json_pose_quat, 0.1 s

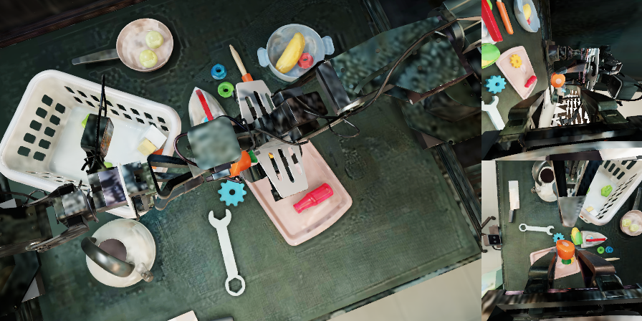R -18 -28 198, 0 48 -87, 100 1 1, 32. L -19 36 215, 2 -98 -20, 2 -20 98, 63. Camera -107 6 701, 17 -6 -98, -35 -94 0
{"right": {"position": [-0.018, -0.028, 0.198], "rotation": [0.176, -0.682, -0.688, -0.178], "gripper": 0.032}, "left": {"position": [-0.019, 0.036, 0.215], "rotation": [0.633, 0.774, 0.015, 0.001], "gripper": 0.063}}

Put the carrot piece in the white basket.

{"right": {"position": [-0.020, -0.023, 0.207], "rotation": [0.187, -0.677, -0.687, -0.186], "gripper": 0.018}, "left": {"position": [-0.021, 0.035, 0.218], "rotation": [0.636, 0.771, 0.011, 0.003]}}
